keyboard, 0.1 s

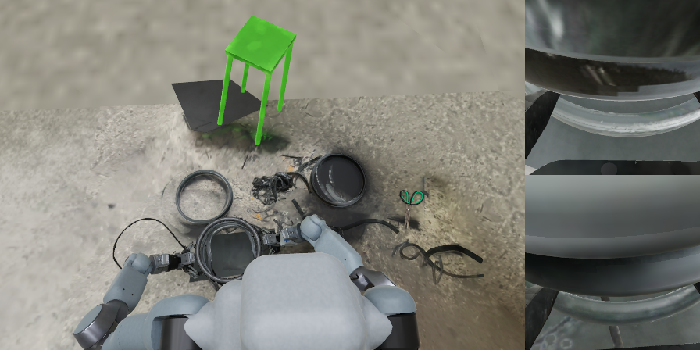R -59 1419 194, -79 59 -18, -22 0 98, 101. L -254 1416 155, 79 59 17, 20 0 -98, 101. Camera 1460, -2 94 35, 100 2 0

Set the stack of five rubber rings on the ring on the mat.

R> d6 f3 l1 L> a5 f2 s2 j1
